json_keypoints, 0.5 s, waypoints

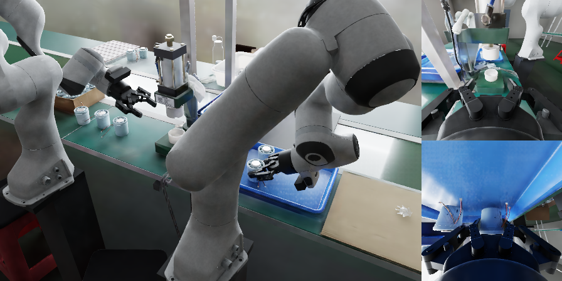R 311 -296 35, 0 83 -56, -100 2 2, 51. L 339 156 126, 0 -93 -37, -100 0 0, 80. Camera -515 -587 744, 72 40 -57, 48 -88 -1
{"right": {"points": [310.9, -395.3, 103.0, 346.8, -296.8, 34.7, 276.0, -295.7, 35.8]}, "left": {"points": [338.0, 267.4, 170.8, 288.5, 155.9, 125.7, 388.5, 156.3, 125.9]}}

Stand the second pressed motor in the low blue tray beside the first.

{"right": {"points": [310.2, -392.1, 95.7, 326.1, -291.1, 30.8, 294.8, -291.0, 30.9]}, "left": {"points": [338.3, 267.6, 170.5, 288.7, 156.0, 126.0, 388.7, 156.5, 125.7]}}
